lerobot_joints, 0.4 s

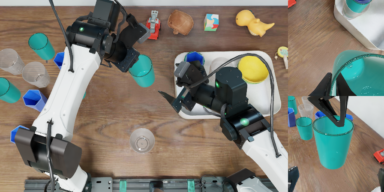R joints 25 65 47 -8 -27 -20, 298 -33 271, 55 74 -40, 83 -55 13, 91. L joints -17 103 103 -69 23 24, 373 74 252, 22 -46 -86, -72 -67 18, 7. Camera 35 51 906, 32 -1 -95, -1 -100 1
{"right_j1.pos": 24.7, "right_j2.pos": 64.8, "right_j3.pos": 46.7, "right_j4.pos": -8.1, "right_j5.pos": -27.0, "right_j6.pos": -20.2, "right_grip.pos": 99, "left_j1.pos": -17.3, "left_j2.pos": 102.9, "left_j3.pos": 103.0, "left_j4.pos": -68.7, "left_j5.pos": 23.0, "left_j6.pos": 24.2, "left_grip.pos": 7}

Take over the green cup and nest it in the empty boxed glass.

{"right_j1.pos": 29.8, "right_j2.pos": 64.0, "right_j3.pos": 45.7, "right_j4.pos": -4.6, "right_j5.pos": -21.0, "right_j6.pos": -14.9, "right_grip.pos": 100, "left_j1.pos": -19.8, "left_j2.pos": 100.2, "left_j3.pos": 100.1, "left_j4.pos": -67.4, "left_j5.pos": 21.4, "left_j6.pos": 19.5, "left_grip.pos": 0}
